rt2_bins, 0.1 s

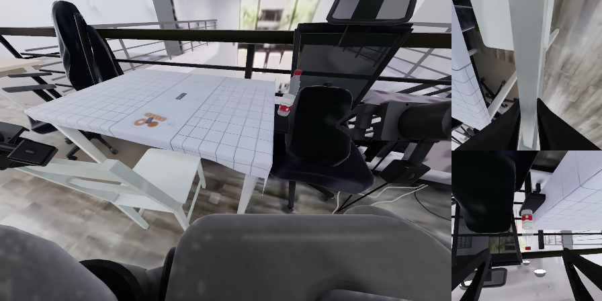R 320 -261 154, 78 -1 -62, 4 100 3, 89. L 268 541 83, 32 20 -92, -94 13 -30, 18. Base. Camera 67 60 332, 69 0 -73, 0 -100 0

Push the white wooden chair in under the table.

0 128 128 128 128 128 128 3 131 126 128 126 125 127 255 130 128 128
